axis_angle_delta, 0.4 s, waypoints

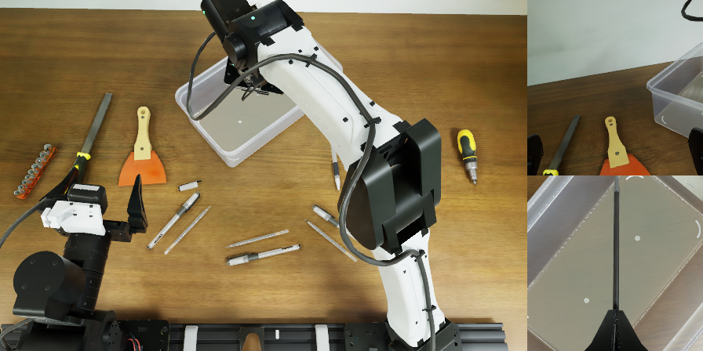R 459 -1 151, 41 -7 -91, -19 -98 -1, 2. L 241 237 192, 99 -5 -9, -6 -99 -11, 93. Camera 39 -1 747, 36 -1 -93, 1 -100 1

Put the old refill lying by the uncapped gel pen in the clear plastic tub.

right position: 0.1 0.2 -9.0; rotation: 0.13 0.99 -0.05 17.0; gripper: 0.0
left position: 0.0 0.0 0.0
